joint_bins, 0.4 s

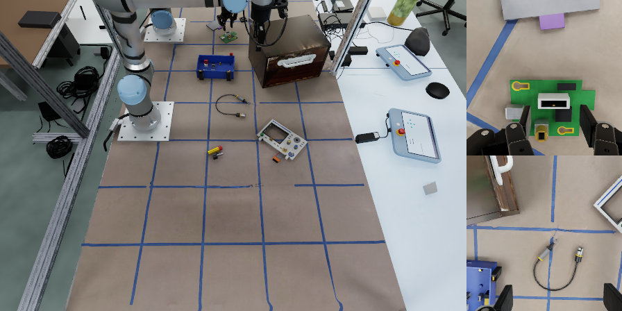R joints 91 -84 83 -89 -91 -1, 538 -232 342, -3 -2 -100, 5 -100 2, 88. L joints -77 -93 -135 -42 88 -111, 406 326 56, 0 0 -100, 83 56 0, 53. Camera 436 -1136 1006, 0 49 -87, 100 -1 0

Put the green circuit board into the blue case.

128 128 128 128 128 128 255 128 123 126 135 128 128 151
